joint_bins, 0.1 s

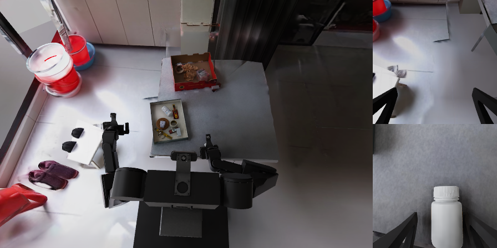R joints -24 37 76 -121 -31 -65 61, 318 -132 20, 49 11 -87, 20 -98 -1, 61. L joints 2 -23 20 102 26 -13 -59, 432 408 100, 78 3 -62, 2 -100 -3, 99. Camera -160 -11 1255, 47 1 -88, 4 -100 1

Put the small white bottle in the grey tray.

128 128 129 128 129 127 129 44 128 128 128 128 128 128 128 252
